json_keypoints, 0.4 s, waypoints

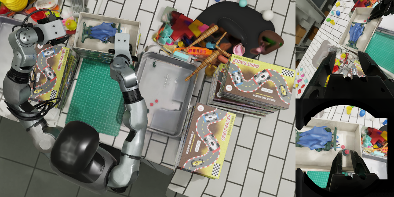R 429 52 169, 69 22 -69, 33 -94 3, 20. L 368 247 276, 63 -29 -72, -70 -61 -37, 54. Camera 143 -160 1256, 13 5 -99, 41 -91 0
{"right": {"points": [346.8, 25.2, 252.0, 423.0, 70.4, 168.7, 436.0, 33.0, 169.7]}, "left": {"points": [292.0, 281.2, 362.0, 342.1, 223.9, 262.0, 394.1, 269.3, 289.7]}}

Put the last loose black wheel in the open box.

{"right": {"points": [345.9, 25.1, 254.0, 422.9, 73.8, 172.4, 438.1, 29.6, 173.9]}, "left": {"points": [292.0, 282.8, 362.2, 341.3, 224.4, 262.5, 393.8, 269.9, 289.7]}}
